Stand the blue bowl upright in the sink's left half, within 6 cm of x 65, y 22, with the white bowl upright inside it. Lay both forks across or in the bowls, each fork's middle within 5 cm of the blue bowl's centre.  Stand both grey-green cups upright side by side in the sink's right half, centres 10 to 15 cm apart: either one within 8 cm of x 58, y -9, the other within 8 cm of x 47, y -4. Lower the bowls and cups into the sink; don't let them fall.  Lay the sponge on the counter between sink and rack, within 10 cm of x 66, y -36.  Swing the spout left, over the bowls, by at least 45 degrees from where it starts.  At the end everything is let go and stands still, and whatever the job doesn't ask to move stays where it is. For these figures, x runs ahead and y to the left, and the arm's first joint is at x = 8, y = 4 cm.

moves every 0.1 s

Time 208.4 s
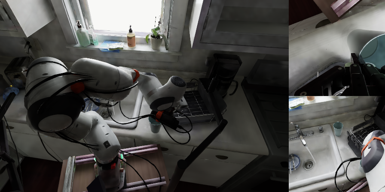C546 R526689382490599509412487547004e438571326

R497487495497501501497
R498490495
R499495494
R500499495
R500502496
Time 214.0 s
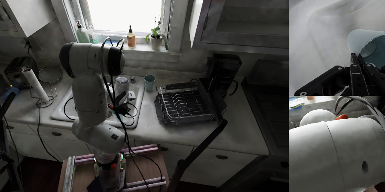C546 R458734433490599505412489546004e456575371

R494526510
R495521508
R497517507
R498514506
R498510506
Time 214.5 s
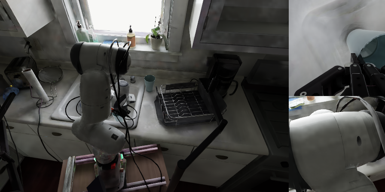C546 R457741434489599505413488548004e460579380

R499509505
R499510505
R499511505
R499509504
R500507504
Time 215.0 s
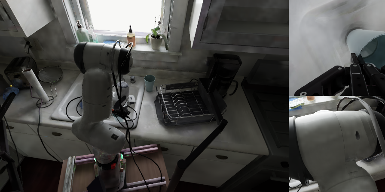C546 R457744434489599505413488548004e462581383

R500504504
R500503504
R501502504
R501502504
R500502503
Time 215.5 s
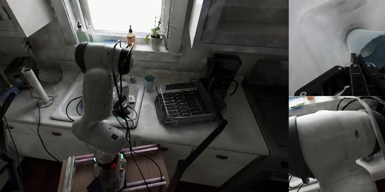C546 R456744435489599506413488548004e462581383

R501502502
hold
hold
hold
hold
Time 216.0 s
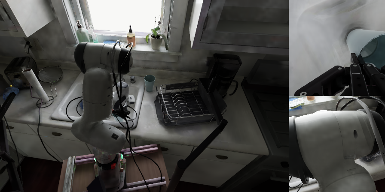C546 R456744435489599506413488547004e462581384

R501501500500500499520
R501501500500500499520
R501501499500500500518
R500501498500500500508
R500501498
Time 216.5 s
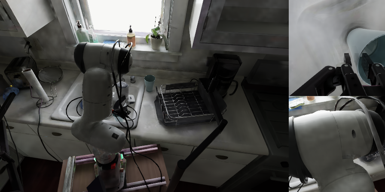C546 R457744436490599506413488547024e461582384

hold
hold
hold
hold
hold
hold
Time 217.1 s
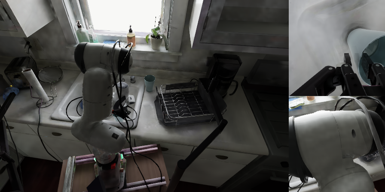C546 R457745436490599506413488547024e461581383

R500487499
R500474499
R507455505500500500514
R513438508499500500514
R520438511499501500511
R525443514
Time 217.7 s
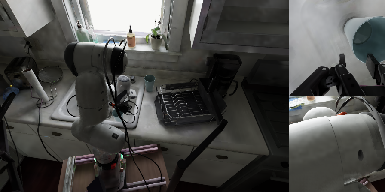C546 R460732440490599508412487546038e457576374

R527455514
R527465514
R527471515497501500500
R527474516497501500500
R527474517497501500500
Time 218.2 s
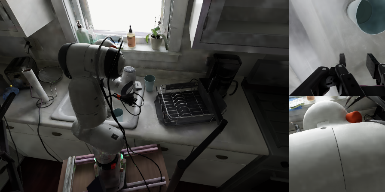C546 R470721447490599509412487546038e456573366

R527473518497501500500
R528472517497501500500
R528472517496501500500
R529472517496500500500
R529472517496500499500
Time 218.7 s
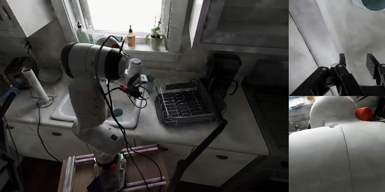C546 R479712456489599509413486547038e458573366

R529473517497500499500
R529475517497500499500
R529476516496500500500
R530477517496500500500
R531479518496500500500
